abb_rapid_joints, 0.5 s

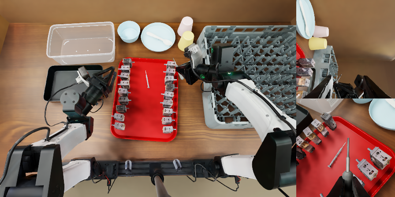R joints 6 91 58 -15 -35 -13, 387 -104 170, 47 65 -61, 63 -72 -29, 10. L joints 3 83 18 63 37 -87, 355 158 210, 81 -58 -1, 1 0 100, 34. Camera 60 28 787, 31 -1 -95, -2 -100 0
T_ROB_R: MoveAbsJ [6.0,91.1,57.6,-14.5,-35.1,-13.5], vmax, fine, tool0;
T_ROB_R: g_MoveTo 10.4;
T_ROB_L: MoveAbsJ [3.5,83.0,17.5,63.3,36.9,-86.7], vmax, fine, tool0;
T_ROB_L: g_MoveTo 34.4;

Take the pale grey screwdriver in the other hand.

T_ROB_R: MoveAbsJ [12.0,94.8,37.6,39.8,-51.2,58.3], vmax, fine, tool0;
T_ROB_R: g_MoveTo 0.0;
T_ROB_L: MoveAbsJ [-5.0,83.4,13.8,67.1,38.2,-86.6], vmax, fine, tool0;
T_ROB_L: g_MoveTo 35.1;
